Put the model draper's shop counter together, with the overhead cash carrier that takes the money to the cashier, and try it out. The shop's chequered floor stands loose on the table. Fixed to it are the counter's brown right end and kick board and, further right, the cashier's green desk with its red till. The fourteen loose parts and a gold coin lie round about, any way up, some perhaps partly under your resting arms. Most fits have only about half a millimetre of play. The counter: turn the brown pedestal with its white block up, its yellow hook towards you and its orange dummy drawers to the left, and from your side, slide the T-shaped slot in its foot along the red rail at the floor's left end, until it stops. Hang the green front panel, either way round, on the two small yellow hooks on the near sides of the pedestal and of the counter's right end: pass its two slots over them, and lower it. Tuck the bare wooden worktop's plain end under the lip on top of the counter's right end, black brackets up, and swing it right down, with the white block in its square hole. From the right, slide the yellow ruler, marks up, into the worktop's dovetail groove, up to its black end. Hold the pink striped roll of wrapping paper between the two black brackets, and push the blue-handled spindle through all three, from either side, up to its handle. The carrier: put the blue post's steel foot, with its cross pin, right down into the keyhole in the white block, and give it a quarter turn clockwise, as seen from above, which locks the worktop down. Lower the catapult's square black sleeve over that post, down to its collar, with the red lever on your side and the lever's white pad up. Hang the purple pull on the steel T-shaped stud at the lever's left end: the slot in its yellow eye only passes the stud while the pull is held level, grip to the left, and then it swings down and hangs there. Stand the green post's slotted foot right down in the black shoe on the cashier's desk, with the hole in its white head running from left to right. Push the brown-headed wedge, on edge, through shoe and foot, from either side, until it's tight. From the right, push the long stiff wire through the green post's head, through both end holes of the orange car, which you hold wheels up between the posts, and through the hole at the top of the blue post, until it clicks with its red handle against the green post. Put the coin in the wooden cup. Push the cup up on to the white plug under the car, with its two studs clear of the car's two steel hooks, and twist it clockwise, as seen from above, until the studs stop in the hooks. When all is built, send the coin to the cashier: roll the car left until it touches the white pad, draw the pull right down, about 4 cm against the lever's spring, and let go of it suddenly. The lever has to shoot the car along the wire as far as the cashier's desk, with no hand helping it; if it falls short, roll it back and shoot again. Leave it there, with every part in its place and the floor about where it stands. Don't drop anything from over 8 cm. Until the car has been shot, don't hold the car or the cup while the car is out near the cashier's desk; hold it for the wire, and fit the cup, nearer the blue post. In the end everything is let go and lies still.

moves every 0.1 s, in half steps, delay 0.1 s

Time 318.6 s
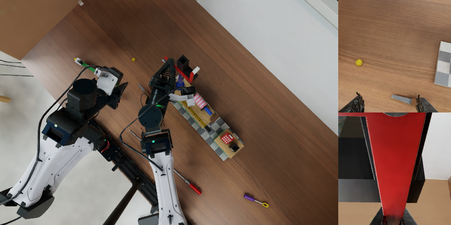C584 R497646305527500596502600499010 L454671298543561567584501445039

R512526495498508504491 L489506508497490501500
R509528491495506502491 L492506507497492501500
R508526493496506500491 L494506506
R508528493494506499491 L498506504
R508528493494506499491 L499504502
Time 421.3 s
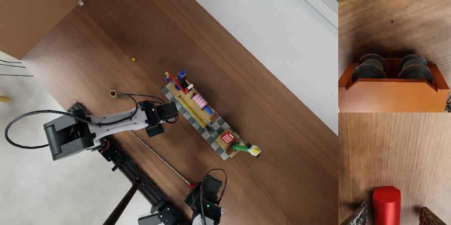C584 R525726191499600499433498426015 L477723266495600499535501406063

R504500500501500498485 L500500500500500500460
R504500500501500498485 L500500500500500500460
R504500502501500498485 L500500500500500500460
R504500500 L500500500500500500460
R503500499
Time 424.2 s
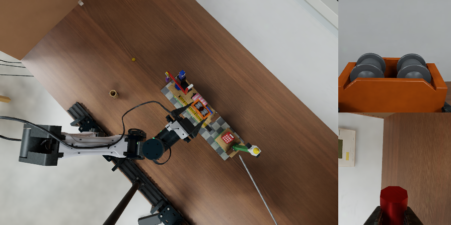C584 R602667142586543528468588464016 L519658272574499567567502426061

R618448471533462468490 L545520531496500498490
R618454550540454490490 L530500516
R614456618545448509490 L520482509498502492490
R592440650536454513490 L515466506498502487490
R573434655528462515490 L513464505498502487490
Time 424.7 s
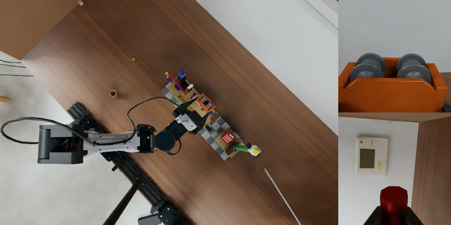C584 R629664144581528551480596480016 L524666276573503568568505427061

R521454609518476509490 L513466505498502487490
R483474573511482501490 L512466507498502487490
R476484540507490499490 L509474505499502490490
R478480532504490497490 L506486501
R487460529502490492490 L503494499
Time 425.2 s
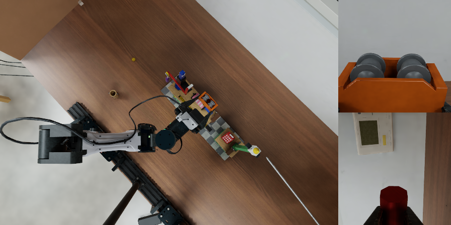C584 R631665155575530559474595485016 L525663277573500568568501427061

R488454527503490490490
R488454527503490490490
R488454527503490490490
R488460526502490492490
R491472520501492494490
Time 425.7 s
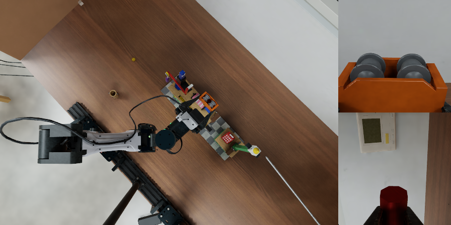C584 R631663156575529560476596485016 L526662277574499568568500426061

R496484512502494496490
R500492504
R501494503
R503494499
R503496499
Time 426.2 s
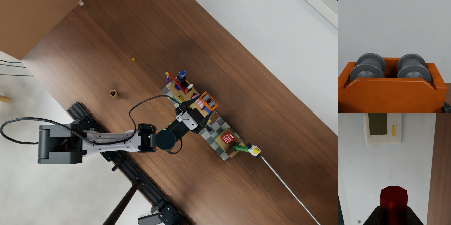C584 R630660159573527563477596485016 L526662277574499568568500426061

R503496499
R503496499
R503496499
R503496499
R503498499
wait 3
R502502505
R501502512500498500490
R500502513
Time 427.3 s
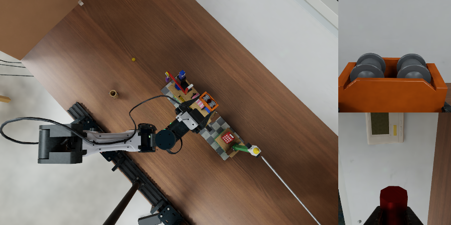C584 R630660160573526563479597485016 L526662277574499568568500426061

R500504513499498502490
R500504513
R501502512499498502490
R501504512
R501504512499498502490
